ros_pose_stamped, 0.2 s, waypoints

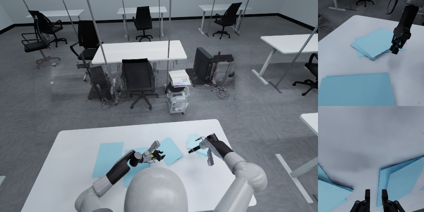R 521 -254 81, 10 48 -87, -49 79 37, 20. L 483 -23 108, 43 -70 -57, -85 -52 0, 25. Camera -45 -22 1183, 70 2 -71, 1 -100 -2
right_pose: {position: {x: 0.5213, y: -0.2540, z: 0.0815}, orientation: {x: -0.234, y: 0.939, z: 0.226, w: 0.112}}
right_gripper: {position: 0.0199}
left_pose: {position: {x: 0.4833, y: -0.0225, z: 0.1081}, orientation: {x: 0.772, y: -0.434, z: 0.405, w: 0.228}}
left_gripper: {position: 0.0248}

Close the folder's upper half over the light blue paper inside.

finished: true
